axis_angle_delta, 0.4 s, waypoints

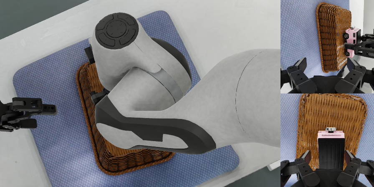R 418 -51 126, 0 0 -100, 0 -100 0, 72. L 448 127 147, -20 -74 -64, -17 -62 77, 85. Camera 112 51 1054, 31 -14 -94, -42 -91 0

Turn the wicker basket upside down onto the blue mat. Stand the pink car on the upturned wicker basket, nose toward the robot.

right position: 0.0 0.0 7.1; rotation: 0.83 0.14 0.54 0.2; gripper: 7.2
left position: 0.0 0.0 0.0; rotation: 0.11 0.69 0.72 0.1; gripper: 8.5
